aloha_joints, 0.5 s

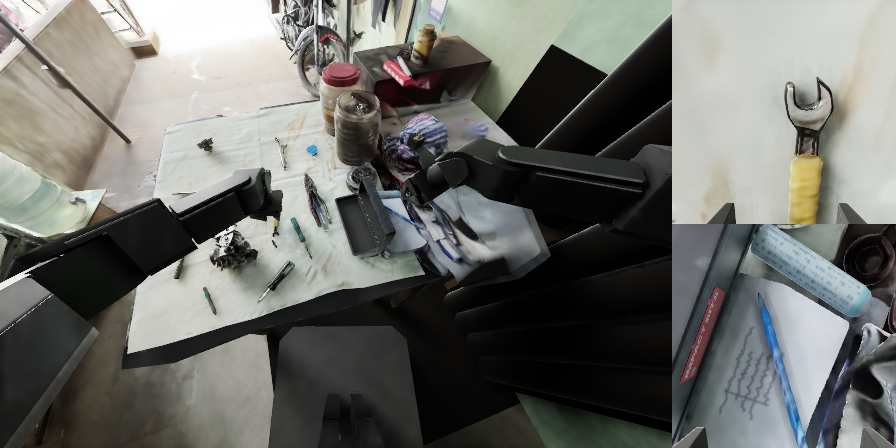R joints -59 47 85 -105 -70 -24 52, 559 -172 153, 35 24 -91, 57 -82 0, 56. L joints 42 -32 -66 79 64 44 -72, 562 221 27, 1 -1 -100, 5 -100 1, 37. Torso joints 12. Base. Camera 220 25 578, 50 0 -87, -1 -100 -1
[0.730, -0.552, -1.152, 1.373, 1.121, 0.766, -1.256, 0.37, -1.033, 0.819, 1.484, -1.831, -1.224, -0.422, 0.915, 0.56, 0.012, 0.000, 0.000, 0.000]

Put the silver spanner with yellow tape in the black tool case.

[0.731, -0.552, -1.182, 1.338, 1.138, 0.757, -1.222, 0.38, -1.032, 0.819, 1.484, -1.831, -1.224, -0.422, 0.915, 0.58, 0.012, 0.000, 0.000, 0.000]
